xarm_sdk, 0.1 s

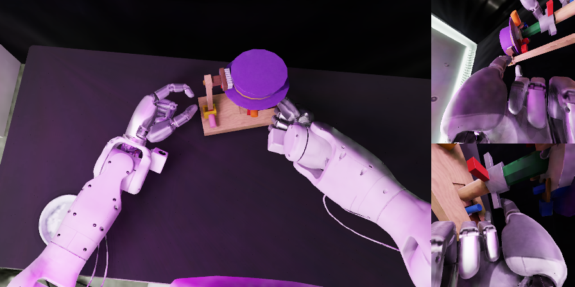R 611 -40 79, 57 79 -21, -15 36 92, 35, tips -49 -73 200, -45 -118 200, -24 -78 97, -4 -79 90, 16 -86 80. L 530 134 189, 33 -94 8, 93 31 -17, 21, tips -42 85 193, -41 113 193, -24 82 99, -5 83 92, 16 87 82. Camera 238 50 953, 26 3 -97, 11 -99 0
right.set_servo_cartesian([611.2, -39.7, 79.1, 103.0, 18.9, 148.4])
right.set_gripper_position(317)
right.move_thumb(-49.0, -73.0, 199.5)
right.move_index(-45.0, -117.7, 199.8)
right.move_middle(-24.5, -78.1, 96.7)
right.move_ring(-3.5, -79.3, 90.3)
right.move_little(15.7, -86.0, 80.0)
left.set_servo_cartesian([529.7, 133.9, 188.7, -63.5, 79.2, -134.5])
left.set_gripper_position(183)
left.move_thumb(-42.2, 84.7, 192.9)
left.move_index(-41.4, 113.5, 193.0)
left.move_middle(-24.3, 81.6, 99.0)
left.move_ring(-4.6, 82.7, 92.3)
left.move_little(15.7, 87.2, 81.8)

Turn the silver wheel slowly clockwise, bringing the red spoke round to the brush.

right.set_servo_cartesian([606.3, -41.8, 79.2, 103.0, 18.8, 148.4])
right.set_gripper_position(333)
right.move_thumb(-48.9, -73.4, 199.5)
right.move_index(-44.8, -117.1, 199.6)
left.set_servo_cartesian([529.8, 134.0, 188.7, -63.5, 79.2, -134.6])
left.set_gripper_position(199)
left.move_thumb(-42.0, 85.5, 192.6)
left.move_index(-41.3, 113.2, 192.8)
left.move_middle(-24.4, 81.7, 98.9)
left.move_ring(-4.7, 82.8, 92.3)
